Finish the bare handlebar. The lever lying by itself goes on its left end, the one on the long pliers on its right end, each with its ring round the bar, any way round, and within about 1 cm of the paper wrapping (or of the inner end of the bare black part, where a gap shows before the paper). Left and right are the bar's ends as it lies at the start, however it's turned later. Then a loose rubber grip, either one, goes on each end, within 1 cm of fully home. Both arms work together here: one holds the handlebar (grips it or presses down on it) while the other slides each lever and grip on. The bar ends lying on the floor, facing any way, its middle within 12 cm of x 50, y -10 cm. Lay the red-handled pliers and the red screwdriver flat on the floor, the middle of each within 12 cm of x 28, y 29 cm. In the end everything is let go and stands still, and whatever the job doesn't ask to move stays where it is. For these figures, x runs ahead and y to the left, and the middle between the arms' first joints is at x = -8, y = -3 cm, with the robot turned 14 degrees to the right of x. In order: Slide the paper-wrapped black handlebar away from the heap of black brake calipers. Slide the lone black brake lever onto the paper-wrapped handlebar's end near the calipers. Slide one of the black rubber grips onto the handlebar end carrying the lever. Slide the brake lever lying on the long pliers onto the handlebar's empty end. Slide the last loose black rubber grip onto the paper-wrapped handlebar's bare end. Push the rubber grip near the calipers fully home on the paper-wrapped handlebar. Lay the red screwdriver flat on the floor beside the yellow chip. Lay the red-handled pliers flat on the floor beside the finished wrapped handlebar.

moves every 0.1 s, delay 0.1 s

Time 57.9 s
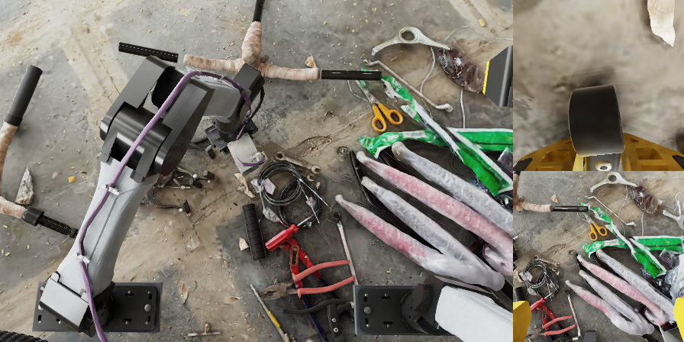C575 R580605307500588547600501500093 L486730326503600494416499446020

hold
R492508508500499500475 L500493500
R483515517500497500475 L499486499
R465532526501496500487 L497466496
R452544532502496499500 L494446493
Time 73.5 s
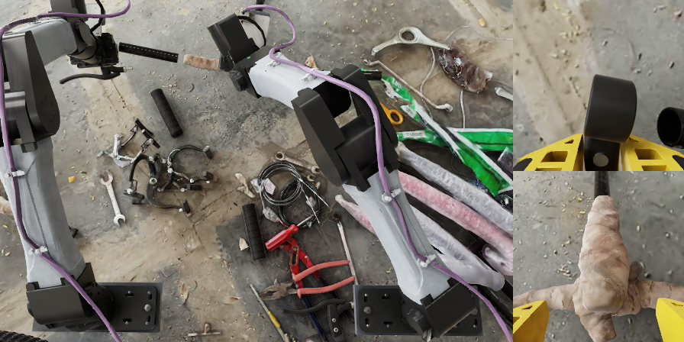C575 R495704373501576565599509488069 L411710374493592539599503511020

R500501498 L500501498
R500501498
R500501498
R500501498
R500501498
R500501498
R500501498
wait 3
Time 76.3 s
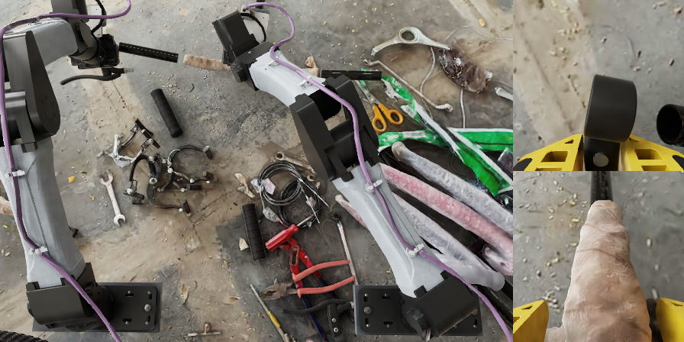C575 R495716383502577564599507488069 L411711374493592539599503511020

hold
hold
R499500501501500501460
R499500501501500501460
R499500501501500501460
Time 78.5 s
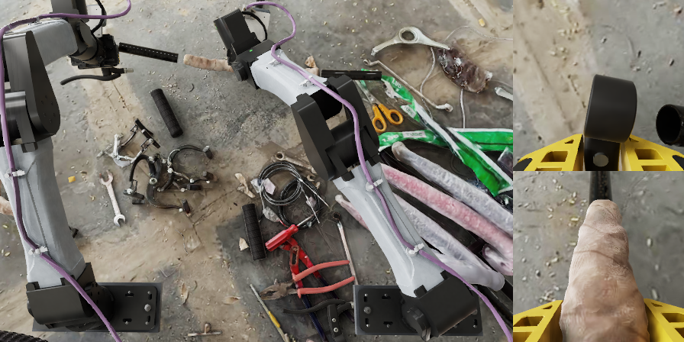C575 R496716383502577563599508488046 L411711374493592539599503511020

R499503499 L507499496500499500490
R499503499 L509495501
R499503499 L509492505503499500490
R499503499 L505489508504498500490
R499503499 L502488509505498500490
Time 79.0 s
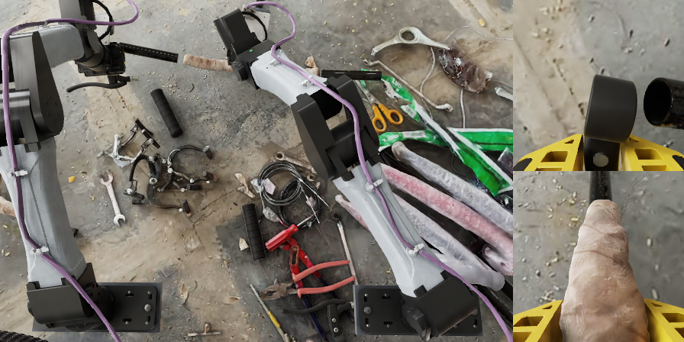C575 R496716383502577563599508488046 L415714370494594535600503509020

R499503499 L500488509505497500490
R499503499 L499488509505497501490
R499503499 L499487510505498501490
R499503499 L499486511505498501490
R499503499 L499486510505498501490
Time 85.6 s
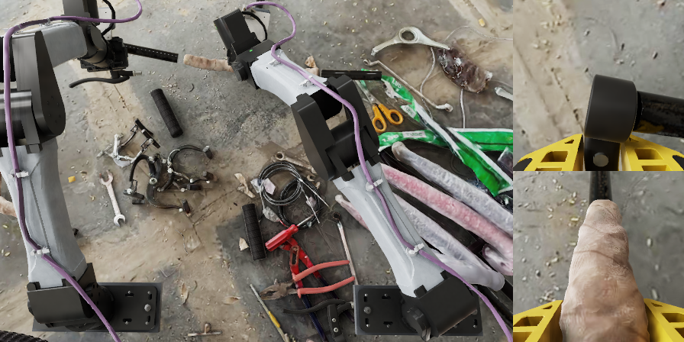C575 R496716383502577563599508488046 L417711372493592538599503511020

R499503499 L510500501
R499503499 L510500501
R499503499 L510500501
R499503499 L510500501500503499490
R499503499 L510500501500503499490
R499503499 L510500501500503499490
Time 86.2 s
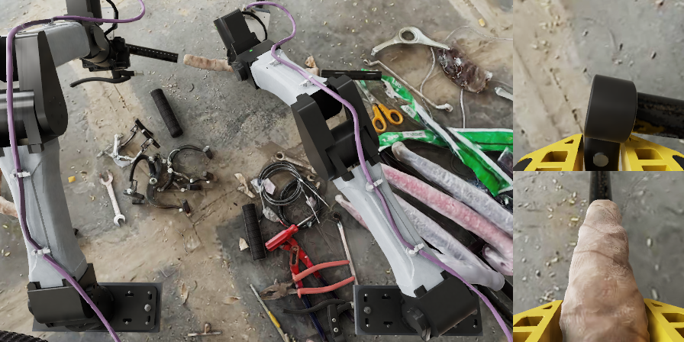C575 R496716383502577563599508488046 L417711373492592538599505511020

R499503499 L509500501500503499490
R499503499 L509501501500503498490
R499503499 L509500501500503498490
R499503499 L509500501500502498490
R499503499 L508500501500502498490
R499503499 L505499500
R499503499 L503496500
R499503499 L503496500500501498490
R499503499 L502496500
R499503499 L504497500
R499503499 L505499500
R499503499 L507500501500502498490
R499503499 L510502501500503498490
R499503499 L510502501500503498490
R499503499 L510501501500503498490
R499503499 L510501501500503498490
R499503499 L509501501500503498490
R499503499 L510501501500503498490
R499503499 L510501501500503498490
R499503499 L510502501500503498490
R499503499 L509501501500503498490
R499503499 L499501500500500498490
R499503499 L488500499500498498490
R499503499 L486500498500498498490
R499503499 L484500498501497498490
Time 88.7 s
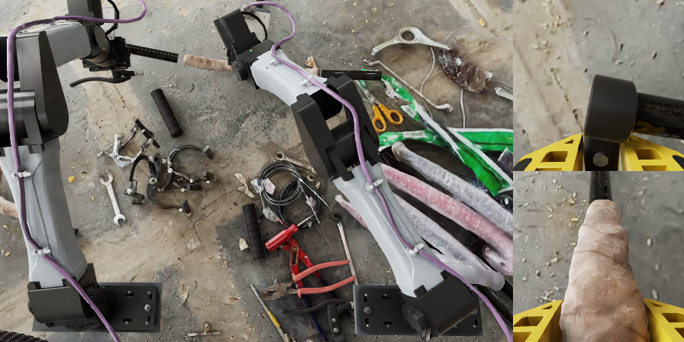C575 R496716383502577563599508488046 L417711373491592538599505511020

R499503499 L485501498
R499503499 L486501498
R499503499 L489500498500498500490
R499503499 L491500499
R499503499 L491500499
R499503499 L491500499
R499503499 L491500499
R499503499 L491501499
R499503499 L491500499
R499503499 L491500499
R499503499 L492500499
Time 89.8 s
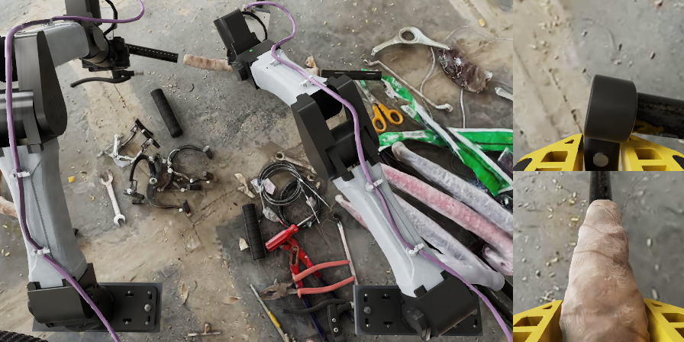C575 R496716383502577563599508488046 L417711373493592539599503511020

R499503499 L492500499
R499503499 L493500499
R499503499 L494500499
R499503499 L495500499
R499503499 L495500499
R499503499 L495500499
R499503499 L495500499
R499503499 L496500499
R499503499 L496500499
R499503499 L497500499
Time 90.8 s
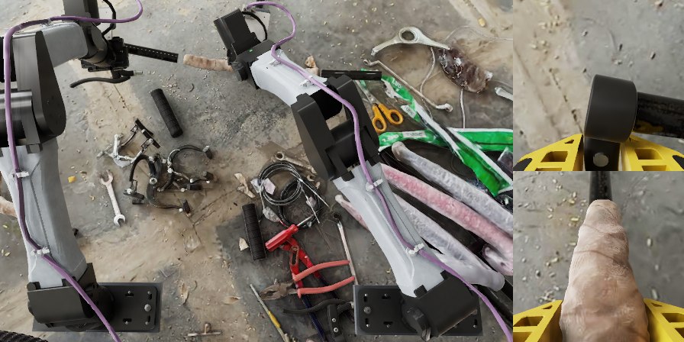C575 R496716383502577563599508488046 L417711373494592539599502511020

R499503499 L498500500
R499503499
R499503499
R499503499 L502500500500501501490
R499503499 L506500501
R499503499 L510500501500502500490
R499503499 L513500501500503500490
R499503499 L510500501
R499503499 L510500501
R499503499 L509500501
R499503499 L508500501
R499503499 L507500501
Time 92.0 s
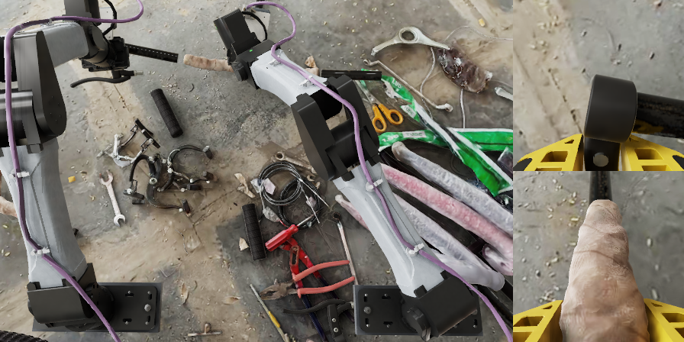C575 R496716383502577563599508488046 L417711373494592539599503511020

R499503499 L507500501
R499503499 L507500500
R499503499 L506500500
R499503499 L506501500
R499503499 L506501500
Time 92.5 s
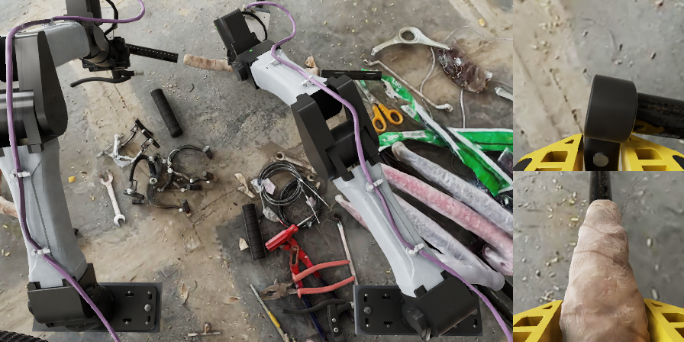C575 R496716383502577563599508488046 L417711373492592539599504511020

R499503499 L506500500
R499503499 L505500500
R499503499 L505500500
R499503499 L505501500
R499503499 L505500500
R499503499 L505500500
R499503499 L505500500
R499503499 L505500500
R499503499 L504500500
R499503499 L504500500
R499503499 L504500500
R499503499 L504500500
R499503499 L504500500
R499503499 L504500500
R499503499 L501498500
R499503499 L498496499500500499490
R499503499 L498496499
R499503499 L498496499
R499503499 L499497499
R499503499 L501499500
R499503499 L503500500500501499490
R499503499 L506501500
R499503499 L506502500
R499503499 L506501500
R499503499 L505501500
R499503499 L505501500
R499503499 L505502500
R499503499 L505501500
R499503499 L506501500
R499503499 L505501500
R499503499 L495501499500499499490
R499503499 L484500498500497499490
R499503499 L482500497500497499490
R499503499 L480500497500496500490
R499503499 L481500497499496501490
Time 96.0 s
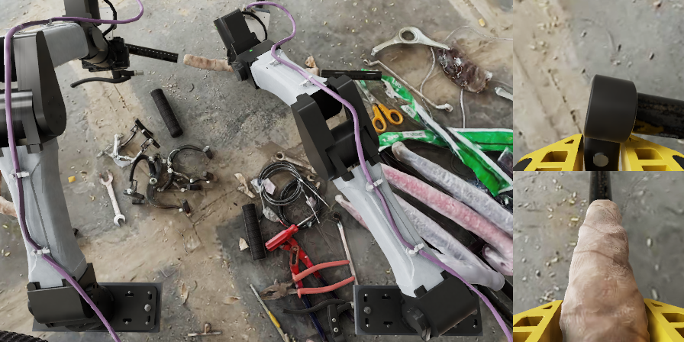C575 R496716383502577563599508488046 L417711373495592539599501510020

R499503499 L482500497499496502490
R499503499 L485500498499497503490
R499503499 L487500498499497503490
R499503499 L487500498499497503490
R499503499 L487500498499497503490
R499503499 L487500498499497503490
R499503499 L487500498499497503490
R499503499 L487500498499497503490
R499503499 L487500498499497503490
R499503499 L488500498499497503490
R499503499 L488500498499497503490
R499503499 L490500498499498502490
R499503499 L492500498
R499503499 L492500499
R499503499 L493499501
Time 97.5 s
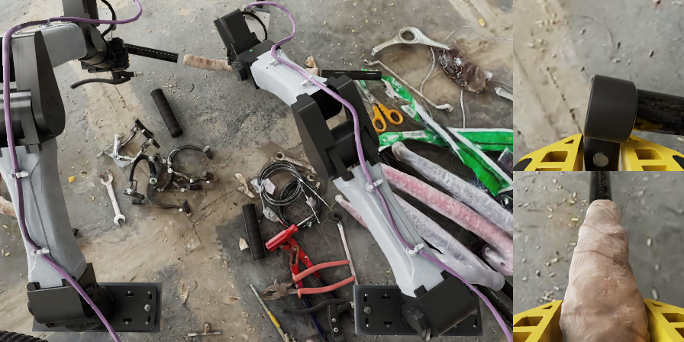C575 R496716383502577563599508488046 L417711372495592538599501510020

R499503499 L494499502
R499503499 L496499503
R499503499 L498498503
R499503499 L499499503
R499503499 L500499503
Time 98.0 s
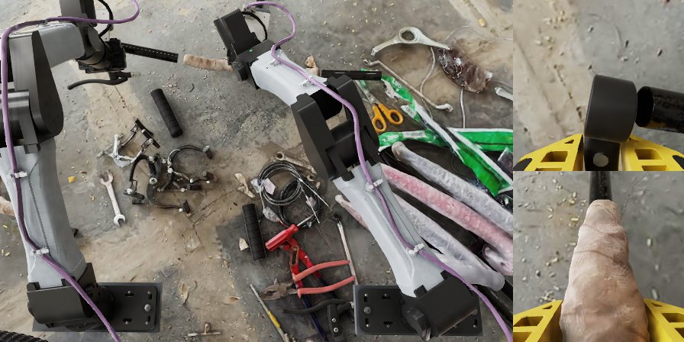C575 R496716383502577563599508488046 L415711372493592538599502511020

R499503499 L500499502
R499503499
R499503499
R499503499
R499503499 L501499502
R499503499 L501497504
R499503499 L501497504
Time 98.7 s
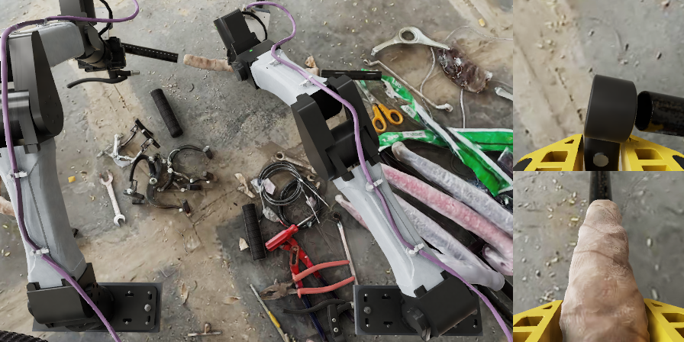C575 R496716383502577563599508488046 L415711373493592539599502511020

R499503499 L502499502
R499503499 L502504497
R499503499 L501505496
R499503499 L501505496
R499503499 L501505496
R499503499 L501505496
R499503499 L501505496
R499503499 L501505496
R500503499 L501505496
R500503500 L501505496
R500503500 L501505497
R500503500 L501503498
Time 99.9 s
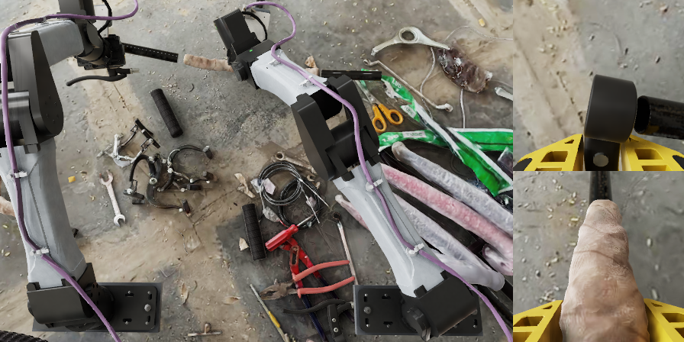C575 R496716383502577563599508488046 L415710373493592539599502511020

R500502500 L501502499
R500503500 L501502499
R500503500
R500503500
R500502500
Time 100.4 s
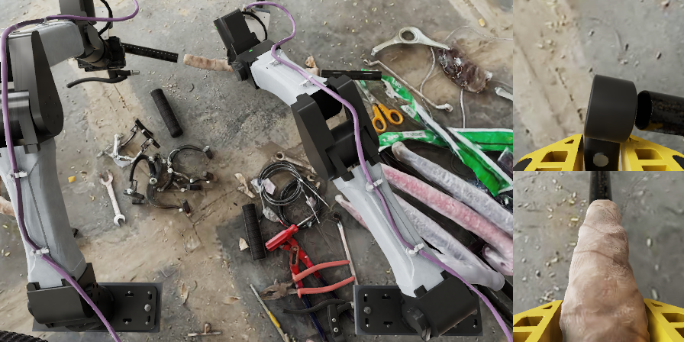C575 R496716383502577563599508488046 L415710373493592538599502511020

R500502500 L501499503
R499503499 L501498505
R500503499 L501498505
R500503500 L501498505
R500503500 L501499503
R500503500 L500501502
R500503500
R500503500
R500502500
R500503500
R500503499
R500503499
R500503500
R500503500
R500503499
R500503499
R500503499
R500503500 L501502499
R500503500
R500503500
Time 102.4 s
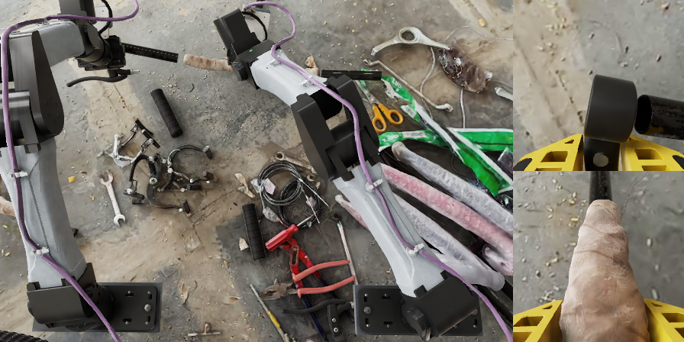C575 R496716383502577563599508488046 L415711373493592539599502511020

R500503500
R500502500 L502499501
R500503499 L504498502
R500503500 L503498502
R500503499 L501498501
R500503500 L501501498
R500502500 L501502496
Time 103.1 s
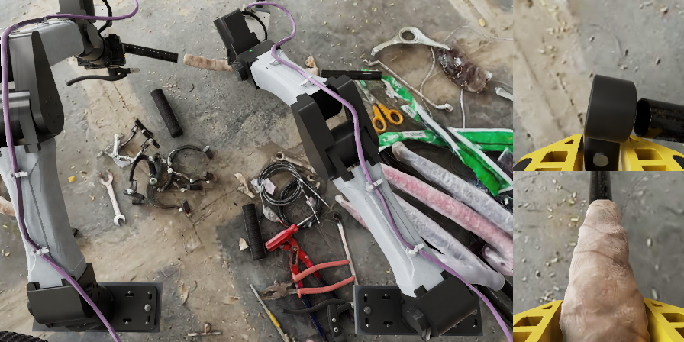C575 R496716383502577563599508488046 L415710374493592539599502512020

R500503500 L501502496
R500503499 L501502496
R499503499 L501502496
R500503499 L501502496
R500503500 L501502496
R500503500 L501502496
R500502500 L501502497
R500503500 L501500498
R500503500
R500503499
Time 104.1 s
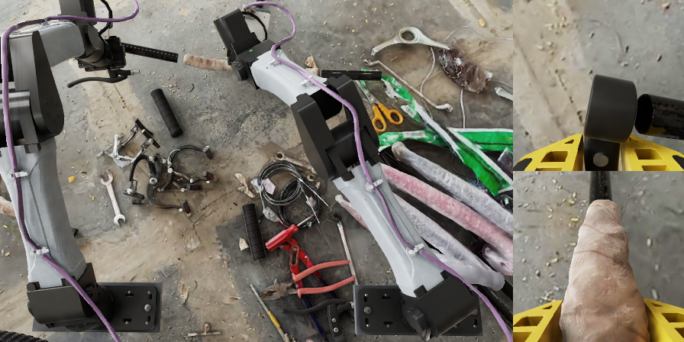C575 R496716383502577563599508488046 L415711373493592539599502512020

R500503499
R500503499
R500503499
R500503500
R500503500 L501497502
R500503500 L503496503500501501490
R500502500 L503496503
R500502499 L502496503
R499503499 L500497501
R500503499 L498499500
R500503500 L497499500
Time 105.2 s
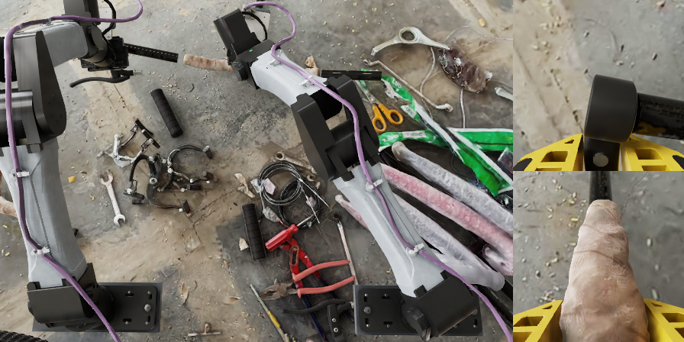C575 R496716383502577563599508488046 L416711373493592539599503511020

R500503500 L498499500
R500503500 L498498500
R500502500 L498498500
R500502500 L498498500
R500502500 L497498500
R499503499 L498499500
R500503499
R500503499
R500503500 L498499500
R500503500 L496498499
R500503500 L498497501
R500503500 L498496503
R500503499 L498496503
R500502500 L498496503
R500503499 L498497501
R500503499 L497498500
R500502500 L497498500
R500503499 L498498500
R500503499 L498498500
R500503499 L498498500
R500503500 L498498500
R500503500 L498499500
R500502500
R500503499
R500503499
R500503499
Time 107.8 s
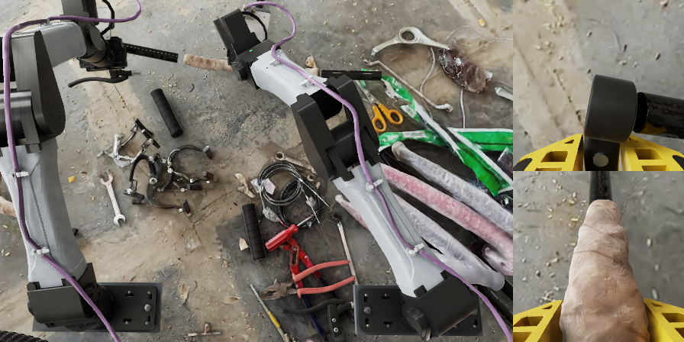C575 R496716383502577563599508488046 L416711373493592538599503511020

R500503500
R500503500 L501497501
R500503500 L502496503
R500503499 L502496503
R500503499 L501496503
R500502500 L501497503
R500503500 L501498502
R500503499 L501498502
R499503499 L501498502
R500503499 L500498502
R500503500 L500498502
R500503500 L500498502
R500503500 L500498502
R500503500 L500498502
R500502500 L500498502
R499503499 L500498502
R500503499 L500498501
R500503500 L500498501
R500503500 L500498501
R500503500 L500498501
R500503499 L500498501
R500503499 L500498501
R500503499 L500498501
R500503500 L500498501
R500503500 L500498501
R500503499 L505499501
R500503499 L510499502501501500490
R500503499 L513500501500502499490
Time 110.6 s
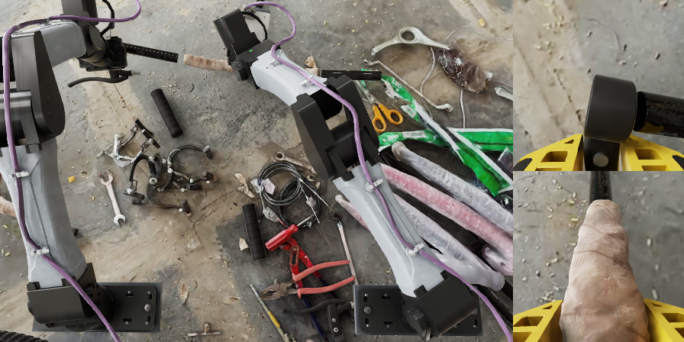C575 R496716383502577563599508488046 L416711373493592539599503511020

R500503500 L514501501
R500503500 L513501501
R500502500 L511501500
R500503499 L508501500
R500503499 L508501500
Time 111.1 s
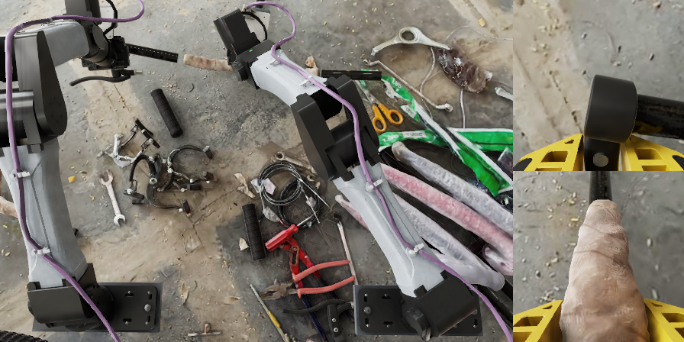C575 R496716383502577563599508488046 L417711373493592539599504510020

R500503499 L508501500
R500503499 L508501500
R500503499 L508501500
R500503499 L507501500
R500503500 L507501500
R500503500 L507501500
R500503500 L506501500
R500503499 L506501500
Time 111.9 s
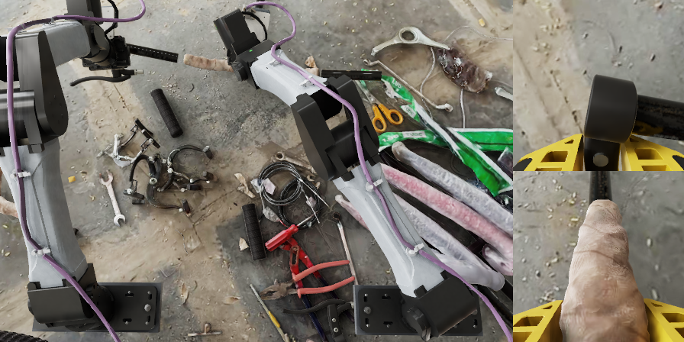C575 R496716383502577563599508488046 L417711373492592539599504511020

R500503499 L506501500
R500503499 L506501500
R500503499 L506501500
R500503499 L505501500
R500503500 L505501500
R500503500 L505501500
R500502500 L505501500
R499503499 L502499499
R499503499 L500497499
R500503499 L499496499
R500503500 L499496499500501499490
R500503500 L501497499
R500502500 L502499499
R500503500 L504500500
R500503500 L507502500500502499490
R500503499 L507502500
R500503499 L506502500
R500503499 L506502500
R500503499 L506502500
R500503499 L506502500
R500503500 L506501500
R500503500 L506502500
R500503499 L507501500
R500503499 L496501499500500499490
R500503499 L485501497500498499490
R500503500 L483501497
R500503500 L481501497500497499490
R500503499 L482501497
R500503499 L483501497
R500503500 L486501497
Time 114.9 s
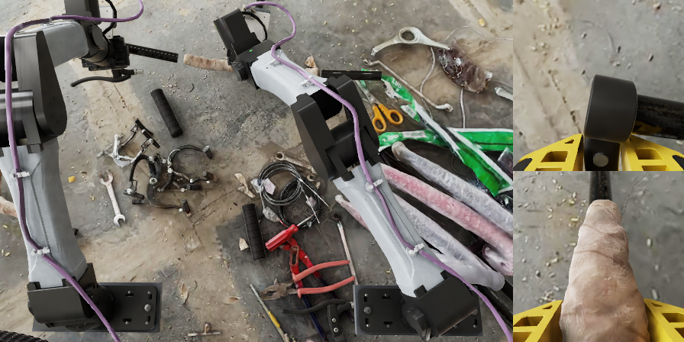C575 R496716383502577563599508488046 L417711373494592539599502511020

R500503500 L488501498500498501490
R500503500 L488501498
R500502499 L488501498
R500503499 L488501498
R500503499 L488501498
R500503499 L488501498
R500503499 L488501498
R500503500 L489501498
R500503500 L490501498
R500503499 L492501498
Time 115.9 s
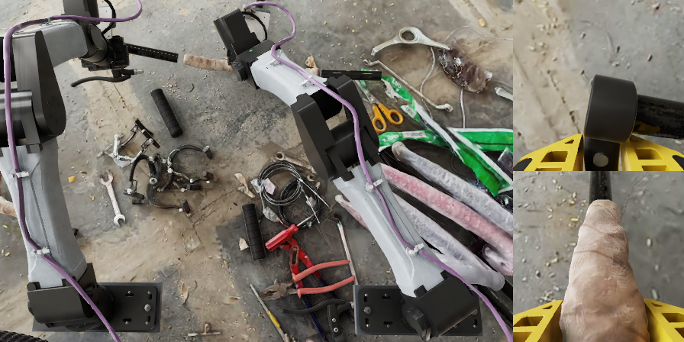C575 R496716383502577563599508488046 L417711373495592539599501511020

R500503499 L492501498
R500503499 L493500498
R500503499 L493501498
R500503499 L495501498
R500503500 L497500499
R500503500 L498500500
R500503499 L498499501
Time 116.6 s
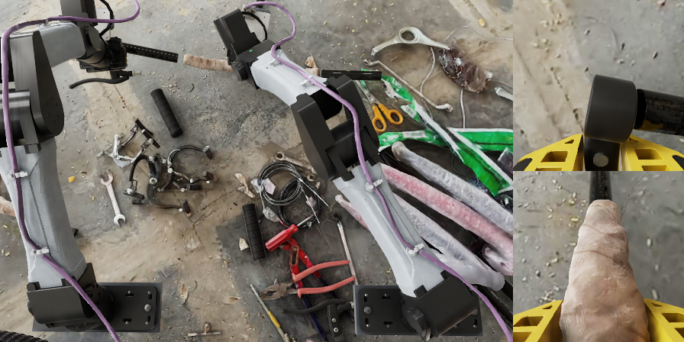C575 R496716383502577563599508488046 L416711372494592538599501512020

R500503500 L498499501
R500503499 L499499501
R500503499 L499498502
R500503499 L500498502
R500503499 L500498502
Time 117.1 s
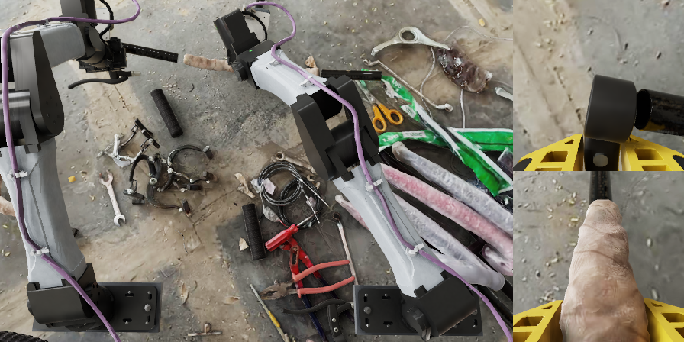C575 R496716383502577563599508488046 L415711372493592539599502512020

R500503500 L500498502
R500503500 L501498502
R500503500 L500498501
R500502500 L500498502
R500502500 L501497503
R500503499 L501496505
R500503499 L501496505
R500503499 L501496505
R500503500 L501498503
R500503500 L501500501
R500503499
R500502499
R500503499
R500503500
R500503499
R500502500
R500503499
R500503500
R500503499 L506501500499501500490
R500503499 L512501501499503500490
R500503499 L513501501
R500503499 L516501501499504500490
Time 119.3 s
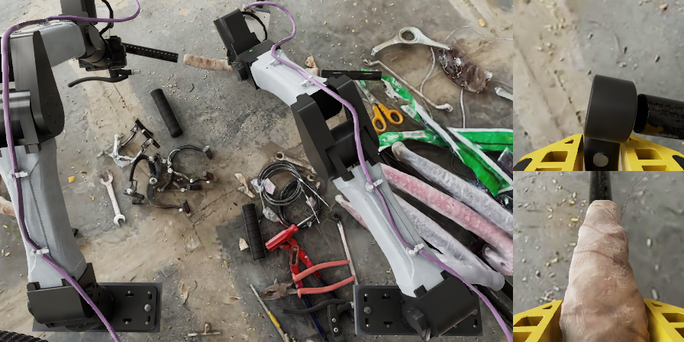C575 R496716383502577563599508488046 L416711373493592539599502511020

R500503500 L512501500
R500503499 L508502500
R500503500 L508502500
R500503499 L508502500
R500503500 L508502499
R500503499 L508502499
R500503499 L508502499
R500503499 L508502499
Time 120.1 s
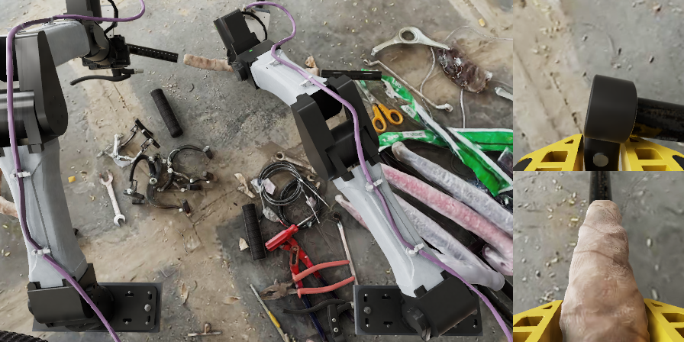C575 R496716383502577563599508488046 L417710374492592539599504510020

R500503500 L508502499
R500503499 L507503499
R500503499 L507503499
R500503499 L507503499
R500503500 L507503499
R500503499 L506503499
R500503500 L506502499
R500503500 L506502499
R500503500 L506502499
R500503499 L496502498500499499490
R500503499 L486502497500497499490
R500503499 L484502496500496499490
R500503499 L482502496500496499490
R500503500 L483502496500496499490
R500503500 L484502496500496499490
